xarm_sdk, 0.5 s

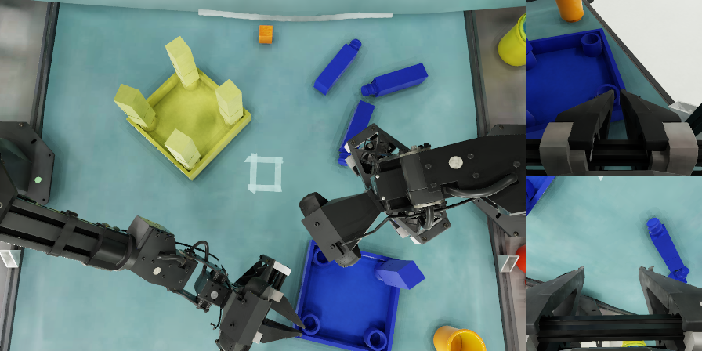R -32 -177 148, 15 -18 -97, 83 56 3, 55. L -240 -50 55, -43 -81 -40, -88 47 0, 5. Camera -131 7 668, 21 -1 -98, 0 -100 1
right.set_servo_cartesian([-31.7, -177.1, 148.3, 178.4, 13.4, 123.6])
right.set_gripper_position(704)
left.set_servo_cartesian([-240.0, -49.8, 55.3, -179.8, -66.6, -118.3])
left.set_gripper_position(64)

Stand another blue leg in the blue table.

right.set_servo_cartesian([38.1, -158.6, 125.2, 178.2, 18.7, 128.4])
right.set_gripper_position(713)
left.set_servo_cartesian([-240.9, -53.0, 64.2, -180.1, -67.8, -118.0])
left.set_gripper_position(59)
